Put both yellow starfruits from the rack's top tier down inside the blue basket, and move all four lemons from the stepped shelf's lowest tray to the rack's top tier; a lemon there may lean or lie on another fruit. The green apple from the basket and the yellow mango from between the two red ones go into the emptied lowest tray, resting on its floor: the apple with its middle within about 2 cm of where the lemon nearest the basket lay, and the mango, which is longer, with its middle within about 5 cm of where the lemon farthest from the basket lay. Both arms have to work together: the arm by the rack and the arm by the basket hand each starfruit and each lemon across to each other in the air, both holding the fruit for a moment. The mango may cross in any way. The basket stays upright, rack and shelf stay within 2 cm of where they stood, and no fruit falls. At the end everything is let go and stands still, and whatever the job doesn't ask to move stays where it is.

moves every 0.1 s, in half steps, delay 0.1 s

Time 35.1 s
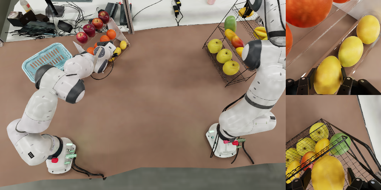C566 R662699476510599513528485595074e629642350 L430786458499584554600497507056e406669332

L498500497
R499494503 L498492497
R497488502 L499486498
R496472500 L501474497
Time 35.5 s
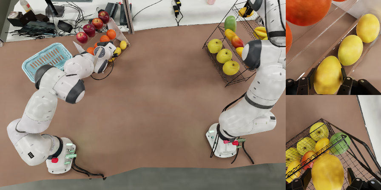C566 R662698476510599512528485595074e629642350 L430786457498584554600497507056e406668332

R496458498 L502464496
R493446497 L504456495
R493440497 L505450492
R466452488499500513517 L510436489
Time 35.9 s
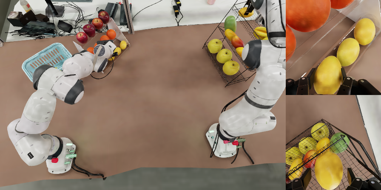C566 R661692475510599512528485595074e630642350 L431781457498584554600497507056e406665330

R441464478497502525517 L512424485
R441480483497502525514 L509438487
R429492479494504532500 L518436484500498496490
R418498472493504538500 L524436482499498491490
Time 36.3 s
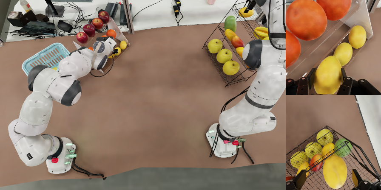C566 R655687472502599510530490595090e630642350 L433771455499584554600497508056e406660326

R419500474495504537500 L525442484501496490490
R414502470494504539500 L537438481500494486490
R408502464494504542500 L547436477499492479490
R410502460494504542500 L549440476500492478490
